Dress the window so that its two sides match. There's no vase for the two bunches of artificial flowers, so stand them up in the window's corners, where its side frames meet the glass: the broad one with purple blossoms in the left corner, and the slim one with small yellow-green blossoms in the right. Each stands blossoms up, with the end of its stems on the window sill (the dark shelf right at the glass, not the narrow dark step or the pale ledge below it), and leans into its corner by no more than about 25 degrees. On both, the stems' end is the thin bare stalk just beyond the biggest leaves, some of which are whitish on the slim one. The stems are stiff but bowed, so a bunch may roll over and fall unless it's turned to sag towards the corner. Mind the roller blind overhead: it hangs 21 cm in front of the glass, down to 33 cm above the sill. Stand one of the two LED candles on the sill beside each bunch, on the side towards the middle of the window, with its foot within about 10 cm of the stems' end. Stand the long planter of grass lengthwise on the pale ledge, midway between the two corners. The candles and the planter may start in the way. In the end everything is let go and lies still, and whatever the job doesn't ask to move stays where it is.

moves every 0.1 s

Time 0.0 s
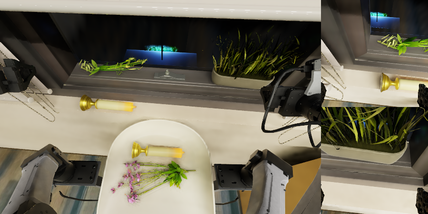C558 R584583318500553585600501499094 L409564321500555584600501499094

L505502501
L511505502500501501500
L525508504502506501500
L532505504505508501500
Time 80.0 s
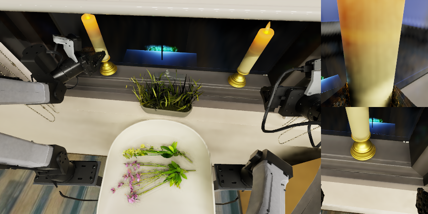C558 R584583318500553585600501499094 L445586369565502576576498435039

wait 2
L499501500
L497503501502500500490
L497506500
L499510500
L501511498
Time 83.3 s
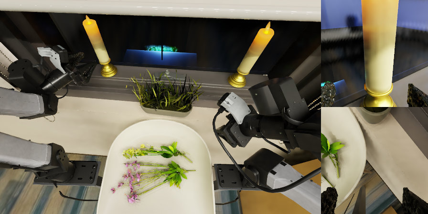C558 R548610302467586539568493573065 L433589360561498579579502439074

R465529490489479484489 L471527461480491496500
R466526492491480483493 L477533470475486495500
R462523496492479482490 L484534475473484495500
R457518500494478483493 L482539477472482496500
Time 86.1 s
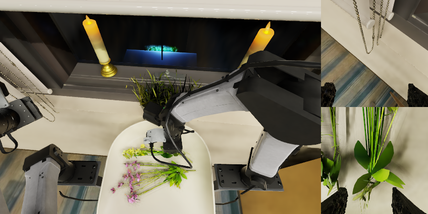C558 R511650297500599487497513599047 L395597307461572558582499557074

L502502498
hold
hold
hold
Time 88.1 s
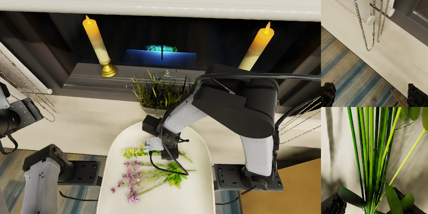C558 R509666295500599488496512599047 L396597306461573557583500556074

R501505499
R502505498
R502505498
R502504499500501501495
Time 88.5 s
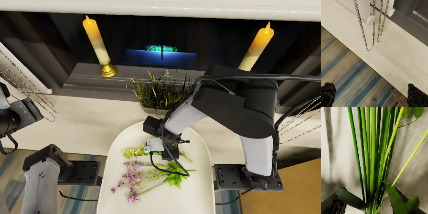C558 R509667294500599488496512599046 L396597306461573557583500556074

R499502500500500501495
R499501500500500501491
R500500500500500500491
R501500499500500500491
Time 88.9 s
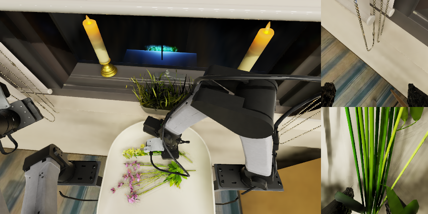C558 R509668294499599488496511599035 L396597306461573557583500556074

R501500499500500500491
R501500500500500500491
R500499500500500500491
R500499500500500500491
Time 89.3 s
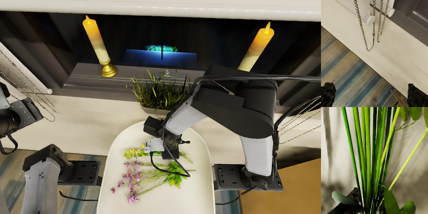C558 R509668294499599488497512599021 L396597306461573557583500556074

R500499500500500500491
R500499500500500500491
R500499500500500500492
R500499500500500500493
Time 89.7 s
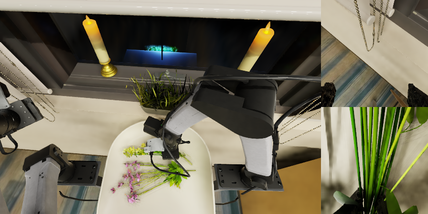C558 R509668294499599488497512599015 L396597306461573557583500556074

R500499501500500500495
R500499501500500500495
R500499501500500500506
hold
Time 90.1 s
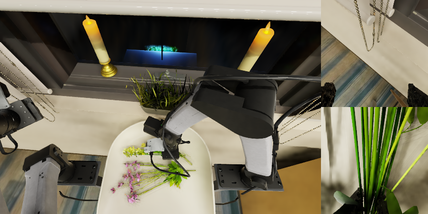C558 R509668294499599488497512599015 L396597306461573557583500556074

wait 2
R500493501
R500486501
R500472500500500501500
R499460500501499503500
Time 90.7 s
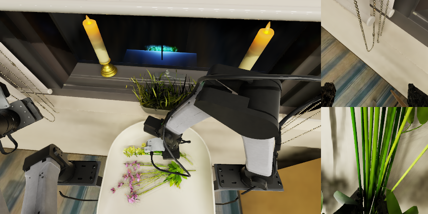C558 R510666294499599488497512599015 L395597306461573557583500556074

R495439501504498513500
R495427501506496522500
R502420498507497526500
R505420498506497527500
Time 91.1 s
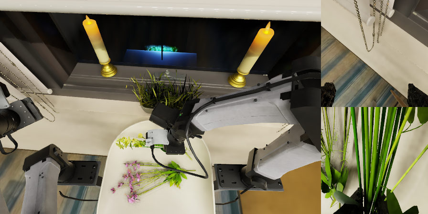C558 R507641294474597496494502600015 L395597306461573557583500556074

R515426498504502525500
R524430498501506522500
R535436499499513519500
R541440500497519517500
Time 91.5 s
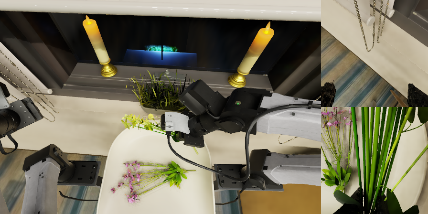C558 R514616297450586506505496600015 L395597306461573557583500556074

R546448503496525515500
R549456504495529513500
R547464507497531512500
R544466510499532512500
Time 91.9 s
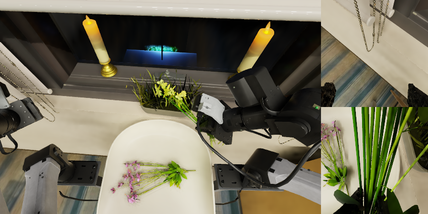C558 R531604299443579524537499593015 L395597306461573557583500556074

R540469515504533512500
R538471520507533511500
R533473524511530510500
R531477527513528508500
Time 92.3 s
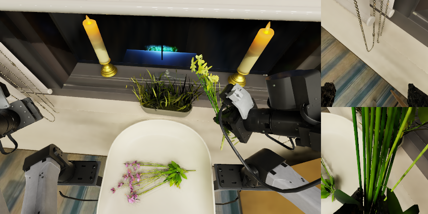C558 R543598304447571547566500575015 L395597306461573557583500556074

R528479528515526506500
R527482529516524505500
R526483532518524504500
R527479537521524504500
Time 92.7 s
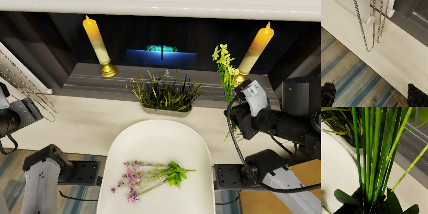C558 R551597309459566563582496558015 L395597306461573557583500556074

R527474538523522504500
R528471539523522504500
R528469537524520503500
R526467535524518503500
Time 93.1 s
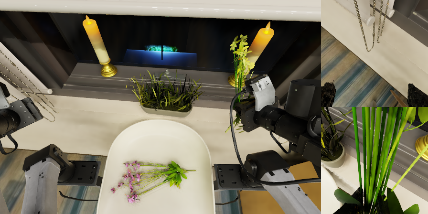C558 R559596317472558577592492539015 L395597306461573557583500556074

R526465533524518502500
R526463532524517501500
R527461531525516501500
R530459531525517501500
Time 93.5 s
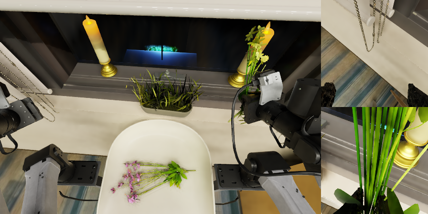C558 R566594324484549586596489524015 L395597306461573557583500556074

R531456530525517500500
R530454529525515500500
R532455529523515499500
R535457528522515499500
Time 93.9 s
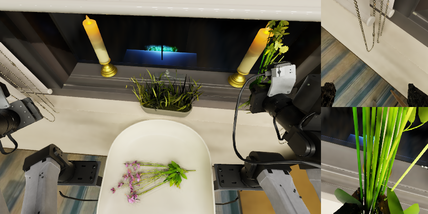C558 R575589330498538592599487508015 L395597306461573557583500556074

R534456526521513499500
R534455525521512498500
R533453524520510498500
R531452523519509497500
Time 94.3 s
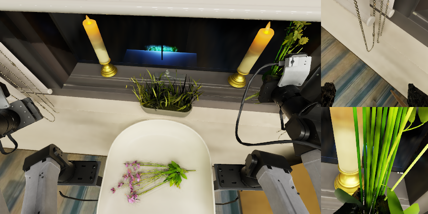C558 R586586336512533594599487492015 L395597306461573557583500556074

R536450524519510497500
R540445526521511496500
R536451524520508495500
R528458522520505494500
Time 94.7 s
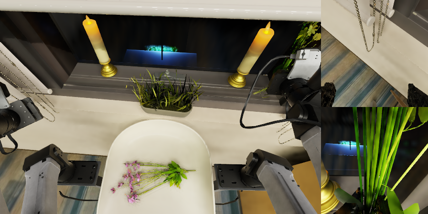C558 R598587342522532592598489481015 L395597306461573557583500556074

R517465516517502494500
R510473512514501495500
R506476508512501496500
R505478505511501496500
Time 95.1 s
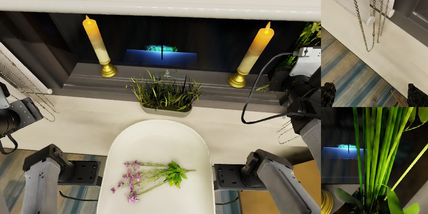C558 R600586345523529593597489480015 L395597306461573557583500556074

R504476504511501496500
R504475504511501496500
R504475504510501496500
R504475504510501496500
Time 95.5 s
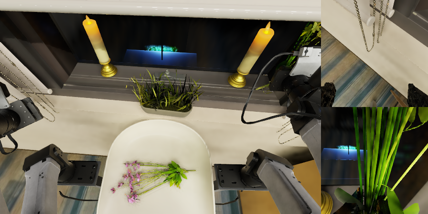C558 R600586345523528593597489479015 L395597306461573557583500556074

R504477503509501496500
R504480503508501497500
R503484502507501497500
R501488501505500498500
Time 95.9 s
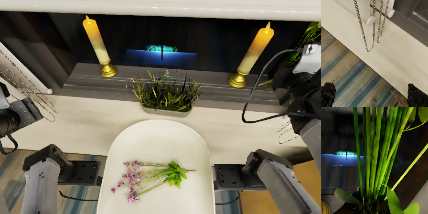C558 R601582346524522595597488478015 L395597306461573557583500556074

R501493500503500499500
R500497500
hold
hold
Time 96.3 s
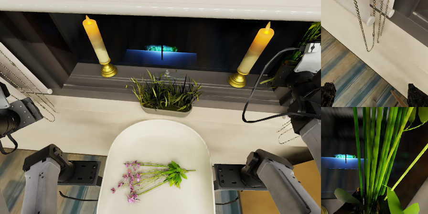C558 R602580346525520595597488477015 L395597306461573557583500556074

hold
R500502502
R501503504498499500500
R501504505
R502506507497499500500
R503504508
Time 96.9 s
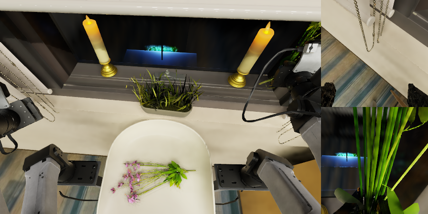C558 R602582347524522595597488478015 L395597306461573557583500556074

R504502509497499499500
R504500508
R504498508
R505494509499499498500
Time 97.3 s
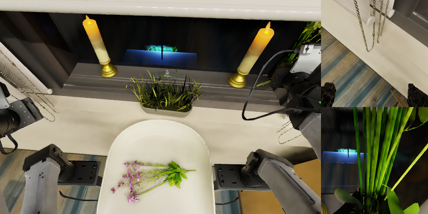C558 R602586349523526594597490479015 L395597306461573557583500556074

R505493510
R505492510499499498500
R504494509
R504495508
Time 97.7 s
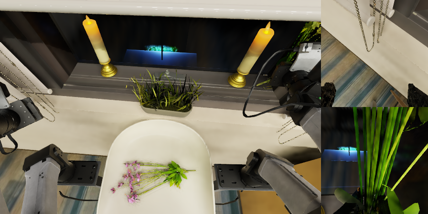C558 R603587351523528593597490479015 L395597306461573557583500556074

R504497507
R503499506500499497500
R503501505
R502502503
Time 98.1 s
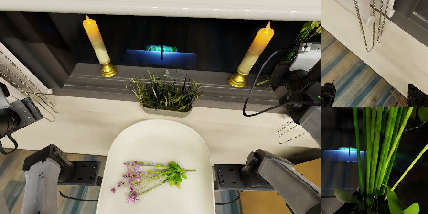C558 R603587352522527594597490480015 L395597306461573557583500556074

R502505503
R502509502
R501511501
R501515501498500498500
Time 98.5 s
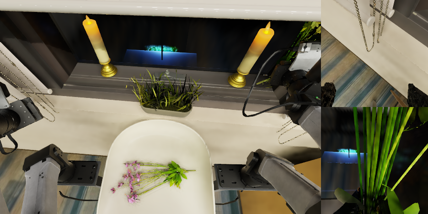C558 R604587352522525594597490480015 L395597306461573557583500556074

R501515501498500498500
R501514501498500498500
R501514501498500498500
R501514501
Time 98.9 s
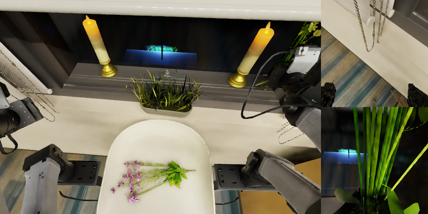C558 R604589352523525594597489479015 L395597306461573557583500556074

R501513501497500498500
R501512500497500499500
R501512500496500499500
R501512500496500499500
R501512500496500499500
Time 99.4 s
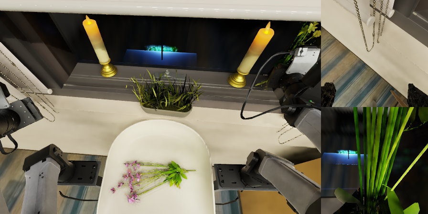C558 R604589352523524594597489479015 L395597306461573557583500556074

R501512500496500499500
R500512499496500499500
R500512499496500499500
R500500500500500500500
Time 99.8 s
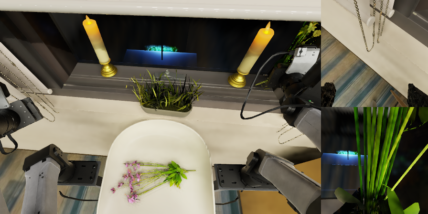C558 R604589353523523595597488480015 L395597306461573557583500556074

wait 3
R500501500
R500501501498500501500
R500501502497500501500
R500501503496500501500
R500501503496500501500
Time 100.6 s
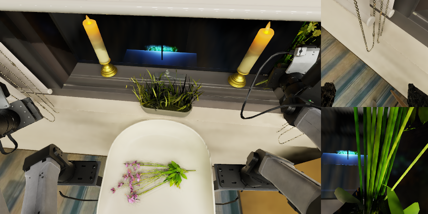C558 R604589353523523595597488480016 L395597306461573557583500556074

R501501502496500501500
R501501501497500500514
R501501501497500500513
R500499501498500500508
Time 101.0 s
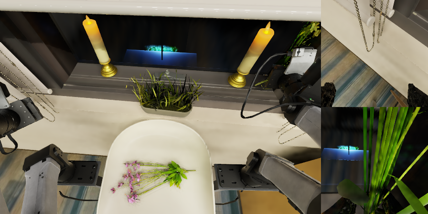C558 R604593353522529593597488481028 L395597306461573557583500556074

R501491502
R501486503504500498500
R501488502504500499500
R501491501503501499500
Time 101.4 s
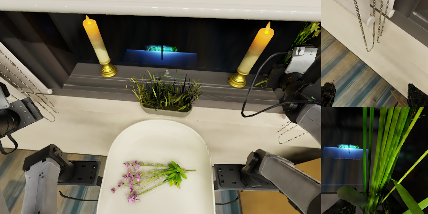C558 R604592353522529593597488481028 L395597306461573557583500556074

R501493501503500499500
R501493501
R500494501
R496499491500499500500
R492505481498499502500
R490509466497500503500
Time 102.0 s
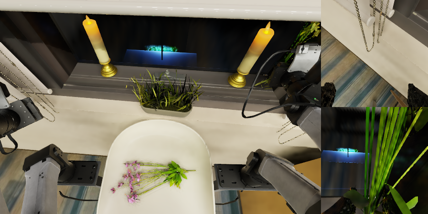C558 R603586351523524594597487480028 L395597306461573557583500556074

R489521454493502506500
R486538451492507512500
R482548455493510517500
R471562472493510524500
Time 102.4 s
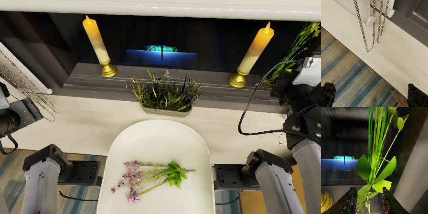C558 R598585337527518595596491475028 L395597306461573557583500556074

R463569489493509529500
R452573492488504527500
R450571485484502523500
R449562474481496513500
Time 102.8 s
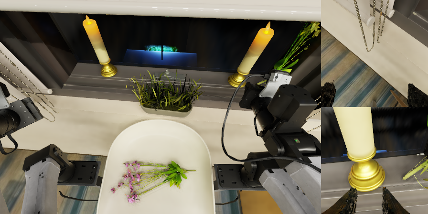C558 R575599336510529595598512486028 L395597306461573557583500556074

R450557466478491505500
R457555459475485494500
R464552455473481485500
R478542457476480478500
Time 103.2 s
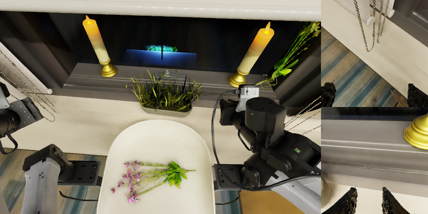C558 R555609325486545588599509511028 L395597306461573557583500556074

R486530460478479475500
R495527463480479473500
R499528464480477470500
R501528464481475469500
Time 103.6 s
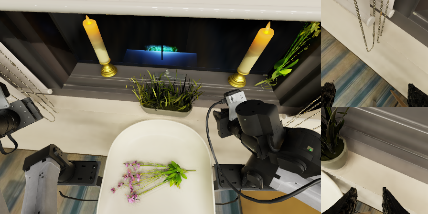C558 R549612316478561576594493533028 L395597306461573557583500556074

R501528463480473469500
R501527463480471470500
R501526464479470471500
R501525465479470473500
